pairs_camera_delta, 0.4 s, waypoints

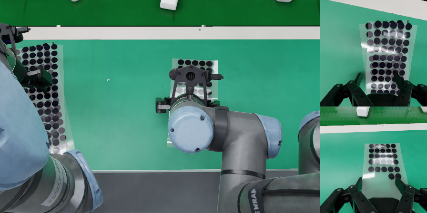R 67 -13 913, 6 -17 98, 100 6 -5, 87. L -330 -32 913, 3 33 94, 98 -17 3, 88. Camera 860, 2 -34 -94

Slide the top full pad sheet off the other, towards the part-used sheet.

R: position x=+17 y=+2 z=+0 rotation rx=+0.1 ry=+0.3 rz=+0.7 grip=-1 | L: position x=+4 y=+12 z=-2 rotation rx=+0.1 ry=+0.2 rz=+0.8
